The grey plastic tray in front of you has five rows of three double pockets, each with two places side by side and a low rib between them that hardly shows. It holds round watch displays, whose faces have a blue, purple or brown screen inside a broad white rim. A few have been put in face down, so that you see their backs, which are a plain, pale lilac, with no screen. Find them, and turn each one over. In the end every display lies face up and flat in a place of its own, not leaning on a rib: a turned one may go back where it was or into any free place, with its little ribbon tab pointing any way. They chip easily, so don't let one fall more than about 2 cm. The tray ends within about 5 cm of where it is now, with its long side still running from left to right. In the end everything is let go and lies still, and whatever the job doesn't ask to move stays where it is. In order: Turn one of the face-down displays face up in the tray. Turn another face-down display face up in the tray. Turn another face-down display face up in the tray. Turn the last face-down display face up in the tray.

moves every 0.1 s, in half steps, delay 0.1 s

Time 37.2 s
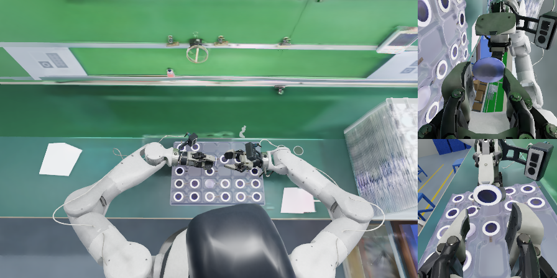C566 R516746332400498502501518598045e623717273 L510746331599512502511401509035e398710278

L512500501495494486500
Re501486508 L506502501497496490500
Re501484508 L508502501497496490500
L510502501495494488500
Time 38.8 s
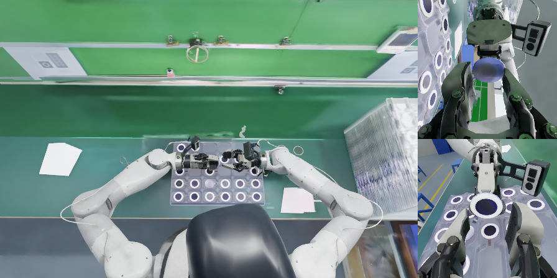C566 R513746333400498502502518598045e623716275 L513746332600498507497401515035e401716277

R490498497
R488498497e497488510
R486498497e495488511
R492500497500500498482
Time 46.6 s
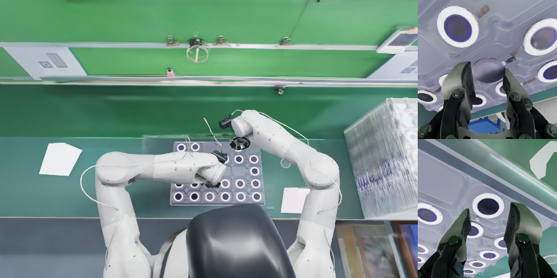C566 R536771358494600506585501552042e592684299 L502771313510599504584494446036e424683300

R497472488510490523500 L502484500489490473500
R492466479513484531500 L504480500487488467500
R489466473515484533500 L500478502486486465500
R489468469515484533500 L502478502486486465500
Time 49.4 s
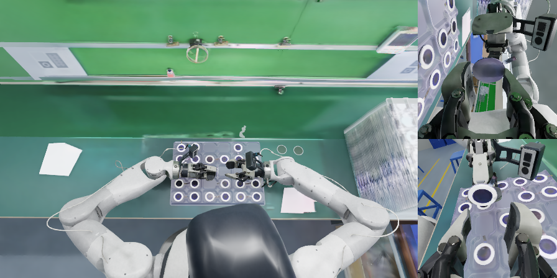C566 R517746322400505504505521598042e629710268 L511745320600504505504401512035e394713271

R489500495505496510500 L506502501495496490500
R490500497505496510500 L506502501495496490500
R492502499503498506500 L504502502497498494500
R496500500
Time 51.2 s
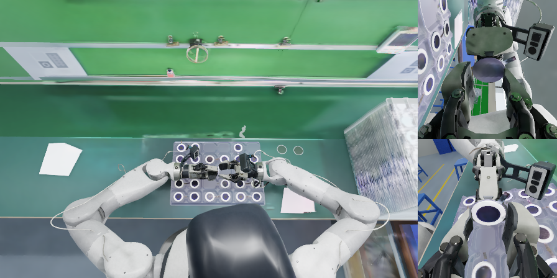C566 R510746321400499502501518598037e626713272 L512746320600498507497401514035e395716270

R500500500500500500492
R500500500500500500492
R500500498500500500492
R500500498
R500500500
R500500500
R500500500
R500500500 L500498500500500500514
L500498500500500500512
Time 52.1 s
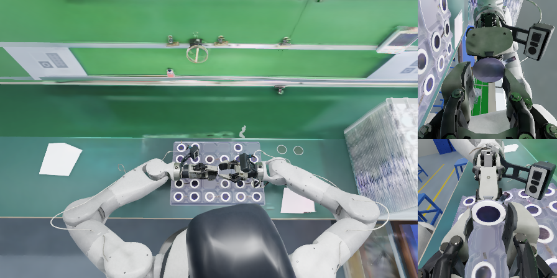C566 R510746321400499502502518598037e627712271 L512746320600498507497401514042e395715270

R504500500495504492490 L492500499500500500508
R508502501492508485490 L484500500
R512504503490510477490 L458496504498492504500
R515510505487512473490 L437492508499486508500
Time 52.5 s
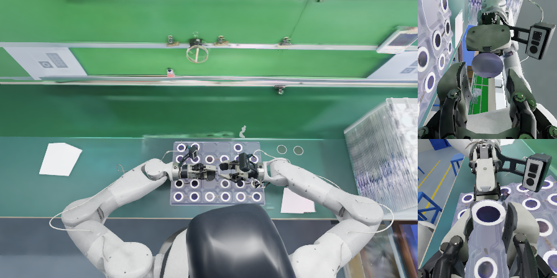C566 R511748322401512508510524597036e628710270 L506745321600500510499401515046e392713268

R510504503492508483490 L448496507499490506500
R506504501494506484490 L452492507499490506500
R506512503492510481490 L441488510499488508500
R509510505492510479490 L425486518499484510500
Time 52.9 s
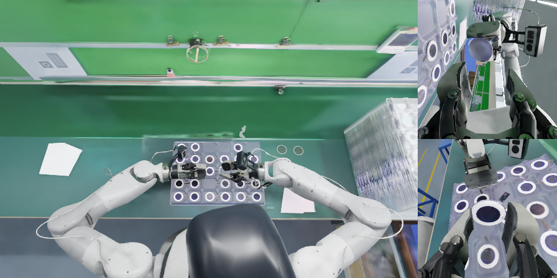C566 R513750323404524512519527595036e630707268 L497744323598505517502401516046e387708262

R504504502495506488490 L455492513499490506500
R504504504495506488490 L457490512499490506500
R506512503490508483490 L443484516499488508500
R507510505492510479490 L426482524499484512500
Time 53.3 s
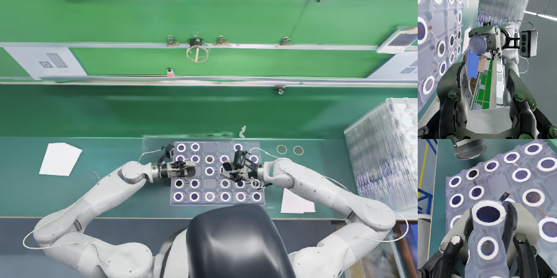C566 R514752323408535516527530592036e631704267 L486742326596510525506402518046e383701256

R502504504495506486490 L455486515501490508500
R502504502495506488490 L457486512501490506500
R504512504492508483490 L445484516499488508500
R502510502490508479490 L428480525499484512500
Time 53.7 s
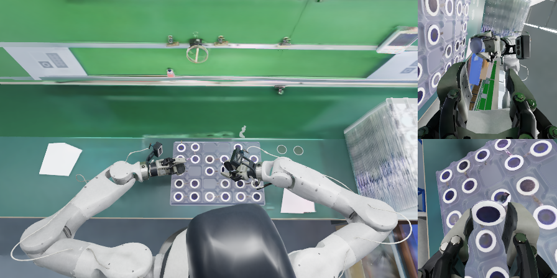C566 R515755324415549519537531588036e631702268 L473739330592517534511403520046e379695250

R500504502495504486490 L455484517501490506500
R500506504494508482490 L459486514501490506500
R505516508487514473490 L447486515499488508500
R500514504487512469490e481494530 L459488514499492506500
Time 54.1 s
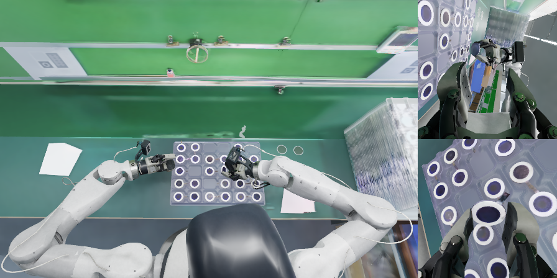C566 R516758325424561521547531583036e629701271 L465737332589521541514403522046e378690246

R503514508487512469490e475496535 L486492505
R501514506485514471490
R503516510487516469490
R501516510487514469490
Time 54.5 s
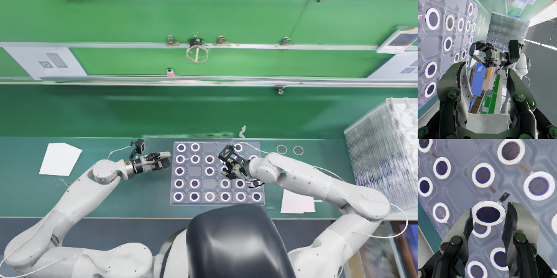C566 R517762326445581520564525573036e622698280 L464736333588522541514403522046e378689245

R501516510487514469490
R505520510487514467490
R505520510487514467490
R503520508485516467490
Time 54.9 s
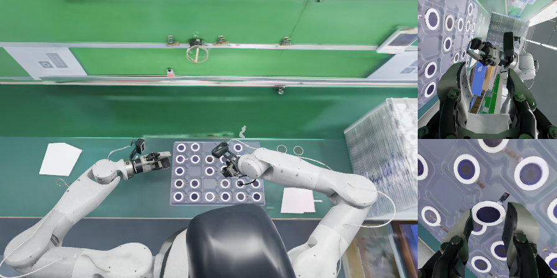C566 R518766327467593515576516563036e612694289 L464736333588522541514403522046e378689245

R503518508487514469490
R501512508492508481490
R503510506494508484490e466500520
R504512504492510483490e464500520
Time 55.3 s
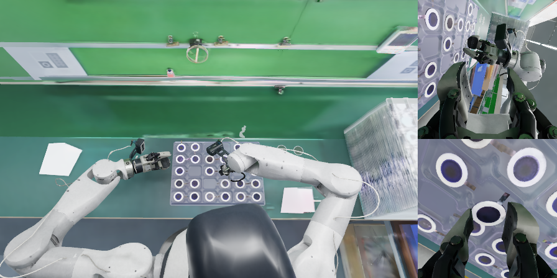C566 R519769328481597512581509558036e603691295 L464736333588522541514403522046e378689245

R500512504492508483490
R501510506492508485490
R502510504492508485490
R502510504492508483490
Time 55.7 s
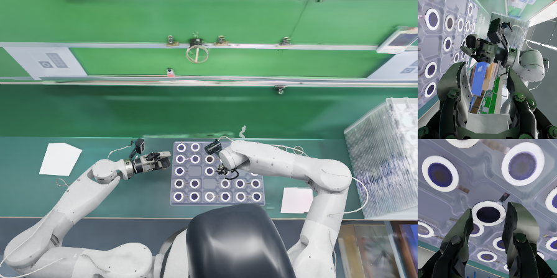C566 R519771328494600506585502552036e596691299 L463736333588522541514403522046e378689245

R502508504495506488490
R502502504499504494490
R504500502e494486501
Re496486500
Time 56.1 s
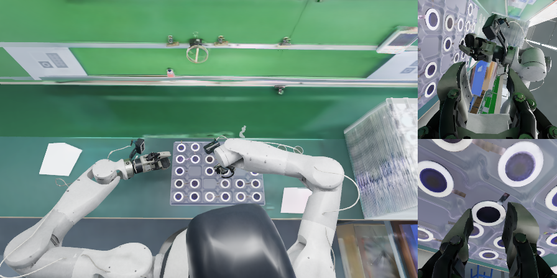C566 R519772328498600504586500550036e592689300 L463736333588522541514403522046e378689245

R502500504
hold
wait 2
R500508502
R499514506
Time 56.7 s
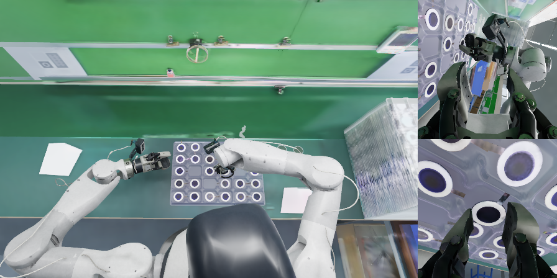C566 R519772329498600505586499550036e591689300 L463736333588522541514403522046e378689245

R498514504
R500510500
R500506500500500500514
R502504500500500500506e498490500
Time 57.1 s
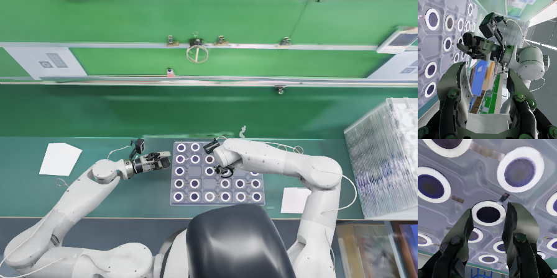C566 R519774329498600504586499550038e591689300 L463736333588522541514403522046e378689245

Re498490500
hold
hold
hold
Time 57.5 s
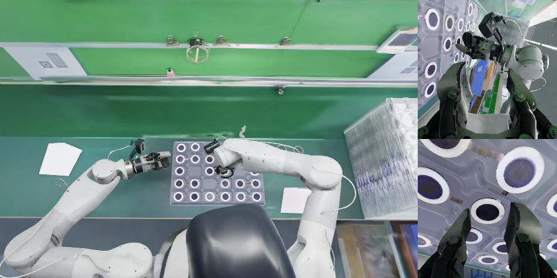C566 R520774329498600505587499550042e591688300 L463736333588522541514403522046e378689245

hold
R500488500
R498478500
R504460500504500504517
R510448501511500507517
R534430503517500512512
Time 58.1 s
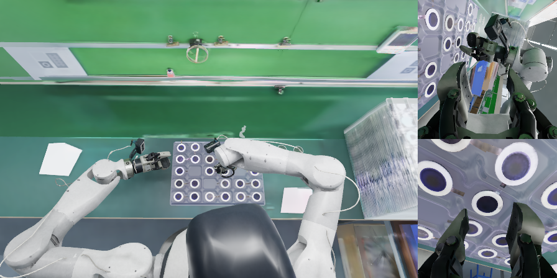C566 R522766329495599509586499550058e598684296 L463736333588522541514403522046e378689245

R552418501522500514500
R564414502523500514500
R564416502525500514500
R548426501521500512500
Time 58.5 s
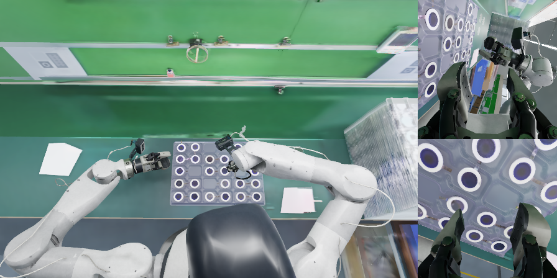C566 R533752330488597523586499550059e611680288 L463736333588522541514403522046e378689245

R532434499517500510500
R514460501509498507500
R504484502
hold
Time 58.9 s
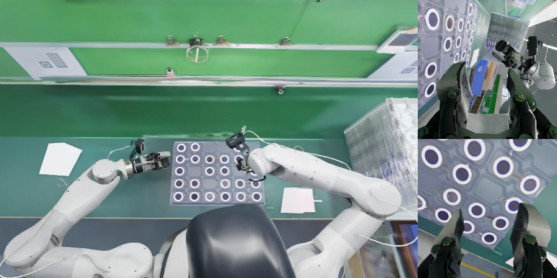C566 R536744330483594530586500551059e619678281 L463736333588522541514403522046e378689245

hold
hold
hold
hold
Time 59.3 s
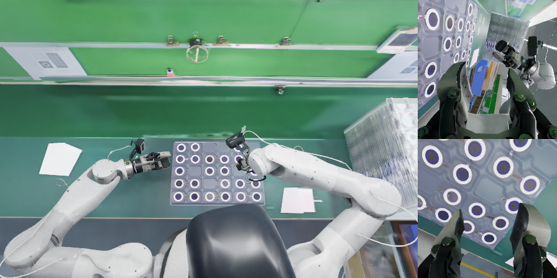C566 R536744330483594530586500551059e619678281 L463736333588522541514403522046e378689245

hold
hold
hold
hold
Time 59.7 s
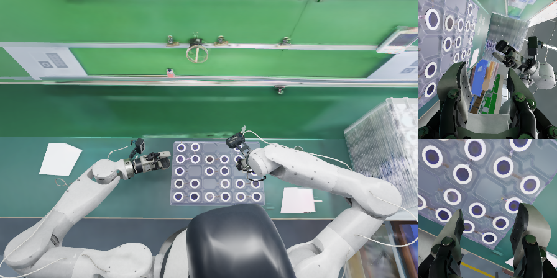C566 R536744330483594530586500551059e619678281 L463736333588522541514403522046e378689245

hold
hold
hold
hold
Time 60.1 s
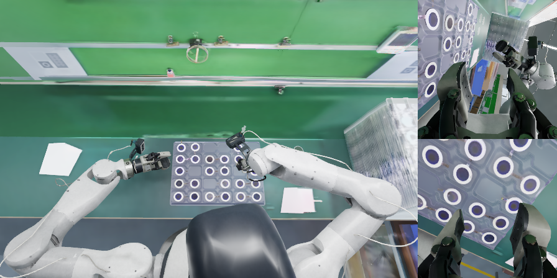C566 R536744330483594530586500551059e619678281 L463736333588522541514403522046e378689245

done
